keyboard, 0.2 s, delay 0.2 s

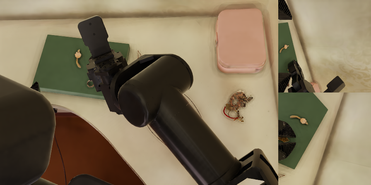R -165 803 419, -27 72 64, 93 1 38, 10. L -308 680 330, 49 30 82, 86 -2 -51, 105. Camera 870, -8 93 37, 100 9 0

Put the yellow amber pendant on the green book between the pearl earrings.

R> a1 f6 w1 x5
